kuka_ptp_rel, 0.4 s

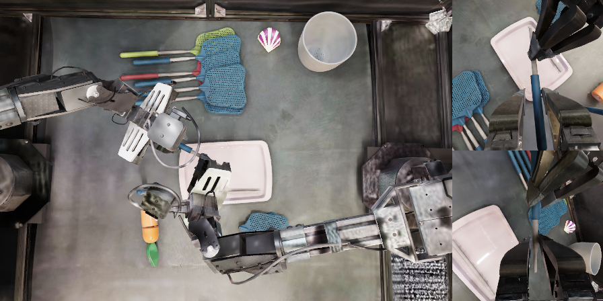R joints 14 26 -7 -48 80 45, 46 11 158, 72 12 -69, 68 -34 65, 7. L joints 26 -1 26 -42 48 76, 82 58 158, -31 -55 -78, -88 47 2, 20. Camera 0 -9 854, 10 -4 -99, 1 -100 4

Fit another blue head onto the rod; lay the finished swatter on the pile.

R: PTP_REL {A1 0.00, A2 0.00, A3 0.00, A4 0.00, A5 0.07, A6 0.03}
R: GRIP(0.0)
L: PTP_REL {A1 -0.77, A2 0.72, A3 -0.92, A4 0.47, A5 -0.18, A6 -0.99}
L: GRIP(19.9)
